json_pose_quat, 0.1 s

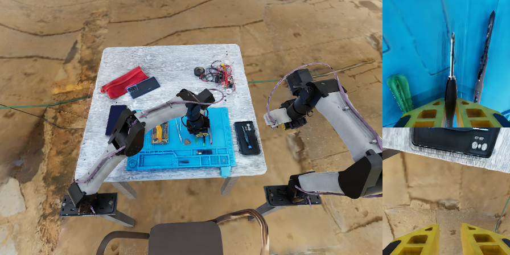R 235 -361 175, 16 2 -99, 96 24 16, 19. L 281 -65 19, -12 -32 -94, 0 -95 32, 8. Camera -170 13 876, 49 -3 -87, -5 -100 0
{"right": {"position": [0.235, -0.361, 0.175], "rotation": [0.056, 0.614, 0.785, 0.058], "gripper": 0.019}, "left": {"position": [0.281, -0.065, 0.019], "rotation": [0.163, 0.985, -0.011, -0.061], "gripper": 0.008}}

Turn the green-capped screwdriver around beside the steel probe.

{"right": {"position": [0.236, -0.361, 0.175]}, "left": {"position": [0.286, -0.065, 0.033], "rotation": [0.166, 0.985, -0.009, -0.049], "gripper": 0.000}}
